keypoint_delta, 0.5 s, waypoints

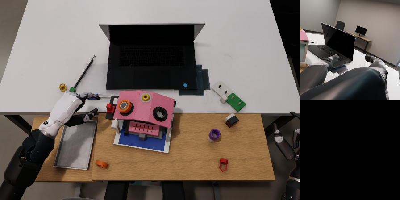R 378 651 277, -55 -7 83, 80 -33 50, 50, tips 11 85 165, 12 154 178, -5 101 117, -19 108 113, -38 117 110. L -166 693 348, 83 48 26, 22 -73 64, 31, tips 10 102 158, 11 158 162, 26 112 111, 34 109 111, 57 108 108. Camera 880, 0 88 47, 100 0 0

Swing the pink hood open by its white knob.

R500500500504499502496502498t500499500i500500500 L529491437478501540443527575t500499500i500501500
